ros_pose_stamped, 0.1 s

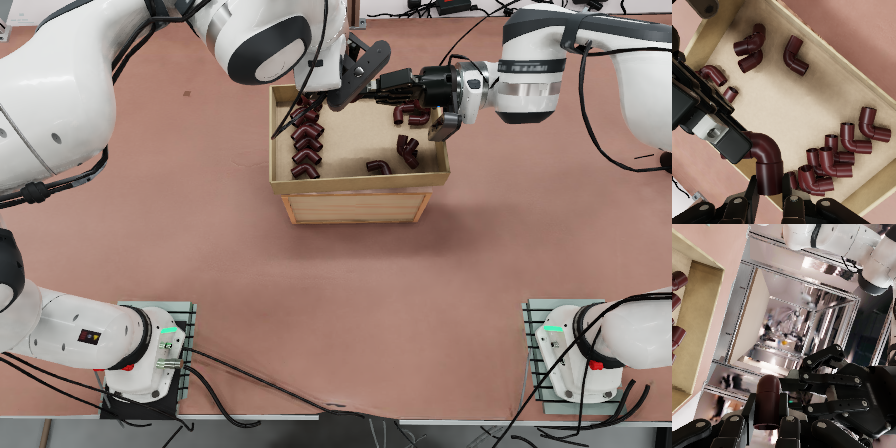R 426 -2 404, -4 100 1, -29 -3 96, 22. L 432 45 412, 23 -12 -97, -66 71 -25, 23. Camera -55 34 1047, 32 2 -95, -1 -100 -2
right_pose: {position: {x: 0.4259, y: -0.0022, z: 0.4040}, orientation: {x: -0.119, y: 0.692, z: 0.706, w: 0.090}}
right_gripper: {position: 0.0221}
left_pose: {position: {x: 0.4321, y: 0.0451, z: 0.4115}, orientation: {x: -0.370, y: 0.920, z: -0.100, w: 0.083}}
left_gripper: {position: 0.0225}

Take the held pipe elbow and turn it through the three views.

right_pose: {position: {x: 0.4258, y: -0.0022, z: 0.4039}, orientation: {x: -0.120, y: 0.692, z: 0.706, w: 0.090}}
right_gripper: {position: 0.0007}
left_pose: {position: {x: 0.4321, y: 0.0451, z: 0.4115}, orientation: {x: -0.371, y: 0.920, z: -0.100, w: 0.083}}
left_gripper: {position: 0.0403}
